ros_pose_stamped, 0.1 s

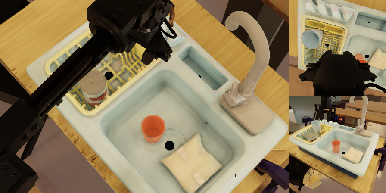R 333 60 161, -1 11 -99, 21 -97 -11, 24. Camera 123 -168 733, 26 27 -93, 72 -70 0
pose: {position: {x: 0.3329, y: 0.0600, z: 0.1612}, orientation: {x: -0.993, y: -0.105, z: 0.000, w: 0.053}}
gripper: {position: 0.0239}

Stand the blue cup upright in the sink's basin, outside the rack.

pose: {position: {x: 0.3430, y: 0.1085, z: 0.1584}, orientation: {x: -0.985, y: -0.167, z: 0.002, w: 0.049}}
gripper: {position: 0.0233}
